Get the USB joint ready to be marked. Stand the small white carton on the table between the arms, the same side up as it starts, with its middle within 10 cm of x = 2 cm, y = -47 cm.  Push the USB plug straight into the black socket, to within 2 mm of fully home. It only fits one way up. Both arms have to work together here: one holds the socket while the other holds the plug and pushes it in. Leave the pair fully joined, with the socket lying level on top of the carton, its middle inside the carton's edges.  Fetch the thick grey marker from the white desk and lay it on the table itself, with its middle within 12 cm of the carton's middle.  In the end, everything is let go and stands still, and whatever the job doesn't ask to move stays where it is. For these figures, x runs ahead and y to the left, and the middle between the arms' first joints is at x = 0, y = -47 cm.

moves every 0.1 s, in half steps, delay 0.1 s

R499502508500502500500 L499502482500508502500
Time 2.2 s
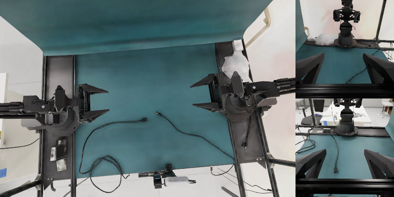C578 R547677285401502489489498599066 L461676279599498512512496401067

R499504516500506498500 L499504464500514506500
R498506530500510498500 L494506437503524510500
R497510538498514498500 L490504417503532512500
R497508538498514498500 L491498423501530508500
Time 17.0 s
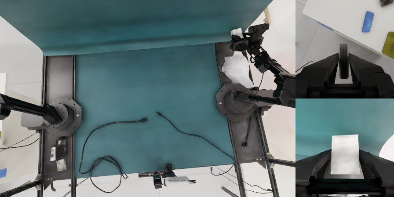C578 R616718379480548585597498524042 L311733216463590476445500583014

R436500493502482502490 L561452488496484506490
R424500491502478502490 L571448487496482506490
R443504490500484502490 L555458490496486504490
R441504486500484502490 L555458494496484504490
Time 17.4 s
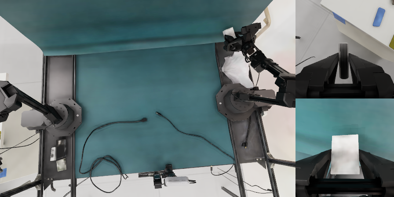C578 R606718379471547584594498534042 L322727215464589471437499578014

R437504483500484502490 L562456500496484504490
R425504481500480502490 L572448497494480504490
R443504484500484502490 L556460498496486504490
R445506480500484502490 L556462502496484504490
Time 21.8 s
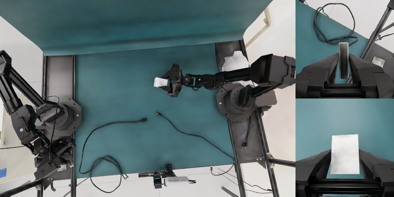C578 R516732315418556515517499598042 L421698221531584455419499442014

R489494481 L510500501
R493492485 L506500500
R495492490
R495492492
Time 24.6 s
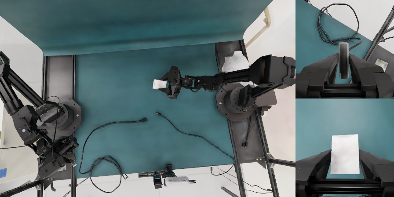C578 R515731312418556514516499599042 L425699222534584457422500438014

L566520531500468500490
L560522532502470502490
L560522536502470502490
L559524540500470502490
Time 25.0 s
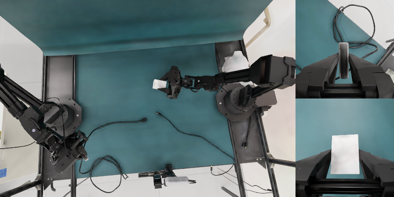C578 R515731313418556514516499599042 L436703227540584464434500425014

L559522542500470500490
L557522546500470500490
L557522548500470502490
L555524550500470502490
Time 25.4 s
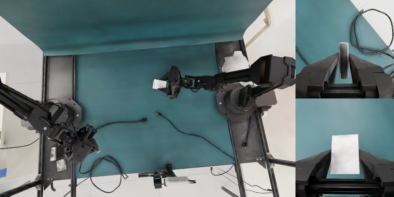C578 R515731313418556514516499599042 L446707235546585473449500414014

L559530538500476502490
L562536524502480502490
L563538517502482502490
L568534509500486502490
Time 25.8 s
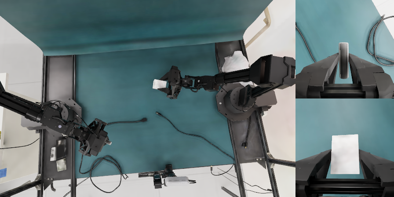C578 R515731313418556514516499599042 L456715241546587481461500408014

L574532503500488502490
L578532504500488500490
L558518500498492498490
L556518502498492498490
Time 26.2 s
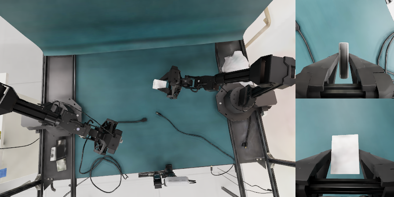C578 R515731313418556514516499599042 L467723242544588485467500406014

L564522505500492500490
L574530505500490500490
L558516504500492500490
L558516506498492498490
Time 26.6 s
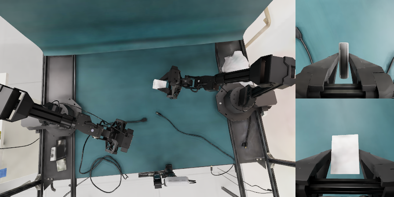C578 R515731313418556514516499599042 L477730243542590488472500404014

L565522511498492498490
L571530513500490500490
L553514510500492498490
L547518513498492498490
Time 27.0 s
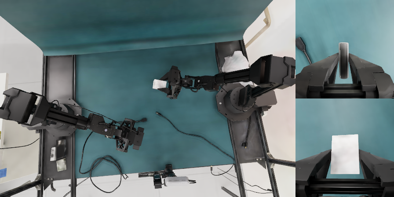C578 R515731313418556514516499599042 L486737246541591490476500403014

L551528518498490498490
L550530524498490498490
L543532519498492498490
L535532515498494496490
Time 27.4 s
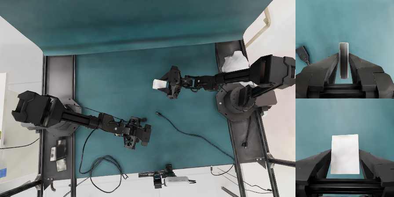C578 R515731313418556514516499599042 L492746249539592492481500402014

L524524508498496496490
L518510503498498494490
L516494499498498494508
L512486497
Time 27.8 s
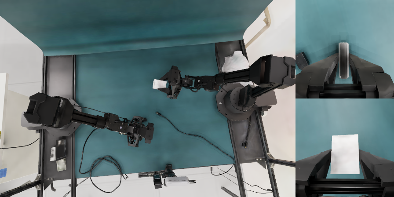C578 R515731313418556514516499599042 L494752250539592493483500402014

L510484497500500494514
L510482497498500494511
L504472498499500490513
L500462498497500484507
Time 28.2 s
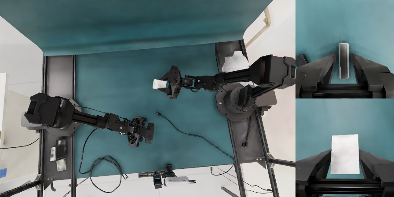C578 R515731313418556514516499599042 L495752251541591493482500402028

L484448503494500472506
L474436504491498461500
L464440505489498453505
L457448507489500451500
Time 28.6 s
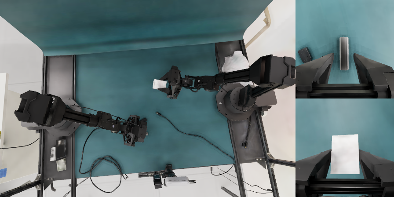C578 R515731313418556514516499599042 L490746252556582490483500402035

L457454509489498453505
L459458511491496455500
L482468525496484466500
L502480532502472478500
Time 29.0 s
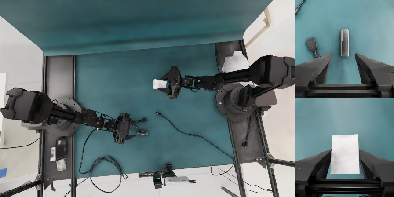C578 R515731313418556514516499599042 L484742254575566490486501401039

L519488537503462486500
L522498536502462494500
L520496524500470496500
L523494520500474496505
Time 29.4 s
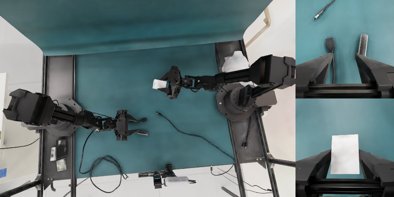C578 R515731313418556514516499599042 L487743262577563509507505400039

L523490514500478494505
L521490510500482494500
L520490507500484494500
L518488505500488496500
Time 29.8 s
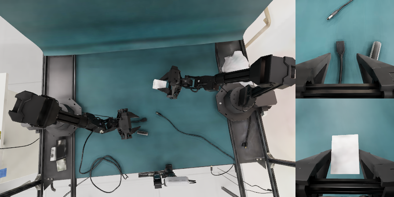C578 R515731313418556514516499599042 L489744266576562520520507402044

L518488503500488496500
L516488503500488496500
L516488503500488494500
L512488499500494494500
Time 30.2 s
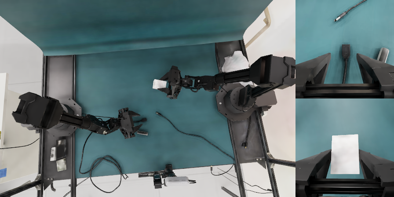C578 R515731313418556514516499599042 L491744268574562527528508404044

L511486493
L509484491
L507486490
L507486488
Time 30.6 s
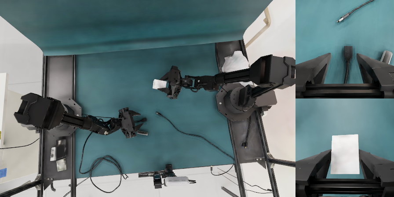C578 R515731313418556514516499599042 L491745268574561528529509405044

L507484488
L507484488
L507484490
L507484490
L509484491
L509484491
L507486488
L509484491
L507486490
L507486488
L507486488
L507484490
L507484488
L507484490
L507484488
L507484488
L509484491
L509484491
L507484488
L507484488
L509484491
L511488489496502496500
L513492489496502496500
L521500491492504493489
L525504492490506493489
L522498496492504493494
L518498499494502496494
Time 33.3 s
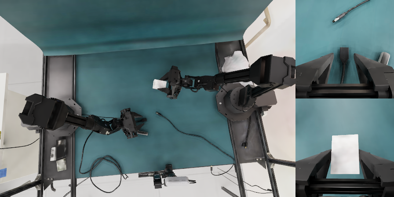C578 R515731313418556514516499599042 L494747268575562525528505404034

L518500497494502496495
L516498497494502496500
L514498499496502496500
L512500497
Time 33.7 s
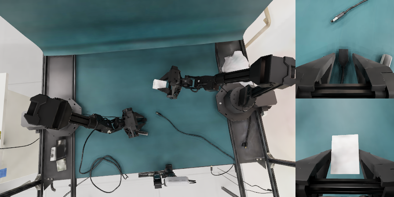C578 R515731313418556514516499599042 L495750268575562523527503404029

L512498497
L512496499498500494500
L510494499498500494500
L506494498498500496495
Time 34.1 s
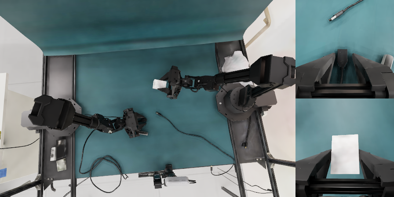C578 R515731313418556514516499599042 L496751268576561522526502404029

L506492498498500498495
L504494500498498498493
L502492500498498498495
L502492500
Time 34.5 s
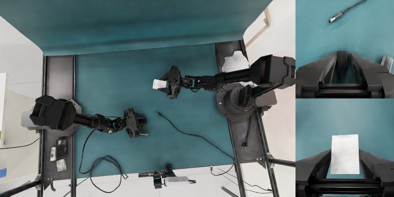C578 R515731313418556514516499599042 L497751268576561522527502404021

L502494498
L500492498
L502492500
L500494500498500500480
L500494498498500500480
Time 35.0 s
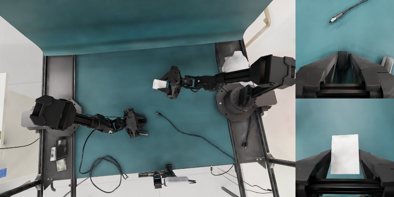C578 R515731313418556514516499599042 L497751268576560522527502404016

L500492500498500500485
L500492500498500500485
L500492500498500498485
L500492500
L500492500
L500494500
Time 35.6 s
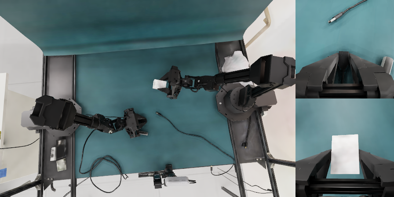C578 R515731312418556514516499599042 L497751268576560522526502404016

L500494500
L500494500
L500492500
L500492500
L498494500
L498494500
L498494500
L498494500
L498494500
L498494500
L500492500
L502494500
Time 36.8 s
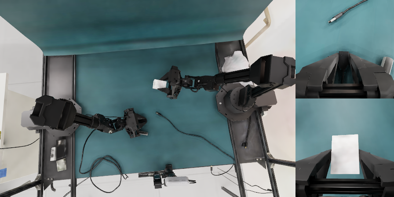C578 R515731312418556514516499599042 L497751268576561522527501404016

L502492500
L502492500
L502494500
L502494500
L502494500
L502494500
L502494500
L502494500
L502494500
L502494500
R491504485500496500490 L502486500
R480508473498494500490 L502476500
R467514450498488498490 L496464502
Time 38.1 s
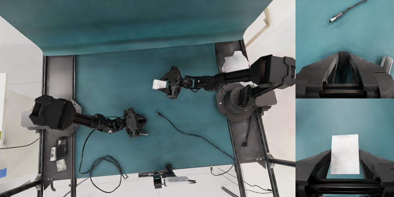C578 R515731311418556512514499599042 L496750268576561522527501404016

R454518437500486496490 L492454501
R456516441500486496490 L492458501
R456516439498486496490 L482458503
R452518438498486496490 L470458506
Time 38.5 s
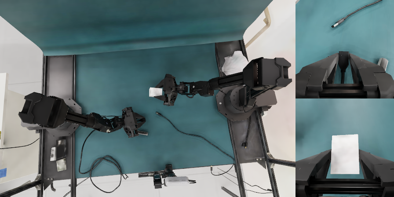C578 R508734300419558505506499600042 L494744268576561522527501404016

R456516443500488496490 L470460504
R456514439500488496490 L466462506
R455514433500486496490 L462462505
R458512439498488498490 L466466504
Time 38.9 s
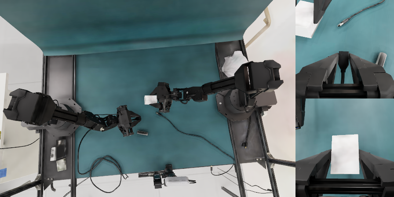C578 R501737290420560499498499600042 L488737270576561522527501404016

R463512433498486498490 L474474502
R465512429500484496490 L480480501
R471510434500486496490 L484484499
R469512430500486496490 L492492497
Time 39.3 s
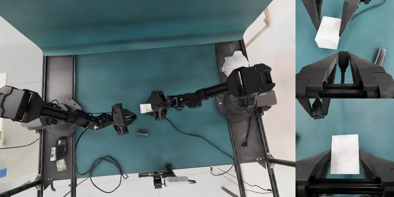C578 R497740279422562492489499599042 L483733271577560522527500404016

R467514425500484496490 L498496498
R476508446500488498490 L500500496
R484512467500492498490 L500498496
R487520483498498496490 L500498496
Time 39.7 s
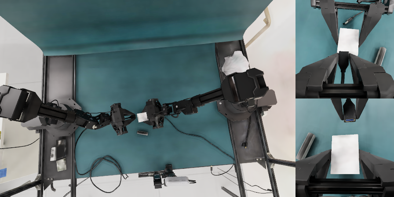C578 R494742270424564487481499598042 L483733271577560522527500404016

R487516491498500498504 L502498494
R491512491 L502500496
R491502491500500500514 L502500494
R493500491 L502500494
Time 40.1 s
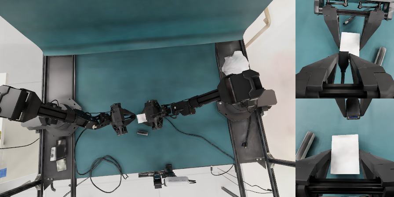C578 R493745269425565487482499598046 L483733271577560522527500404016

R494498494500500500508 L502500494
R494496496 L502500496
R516484499498498504505 L502498494
R538474503498498506505 L502500494
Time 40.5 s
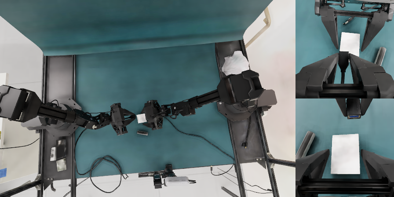C578 R494746269426566487482499598056 L483733271577560522528500404016

R556460508499500510500 L502500494
R561452510501504510500 L502500496
R556460506501504508500 L502500496
R540474501506510504500 L502500494
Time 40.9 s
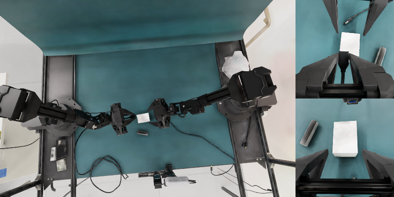C578 R504740271423562488483498598059 L483733271577560522527500404016

R524486498508512501500 L502500494
R522492496510520497500 L502500496
R518496497512526497496 L502500496
R514498497510524497500 L502500494
